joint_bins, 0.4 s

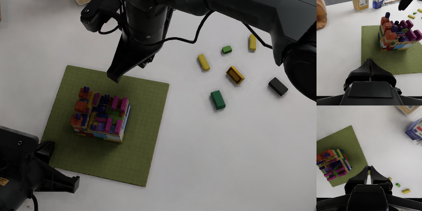R joints 48 123 -89 2 57 -11, 366 -57 63, 7 7 -99, 65 -76 -1, 6. L joints -32 104 -15 1 -43 2, 272 132 13, 62 -40 -68, -54 -84 0, 0. Camera 8 -3 688, 39 -9 -92, -27 -96 -2

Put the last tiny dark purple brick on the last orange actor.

146 131 106 135 145 115 0 128 128 128 128 128 128 0
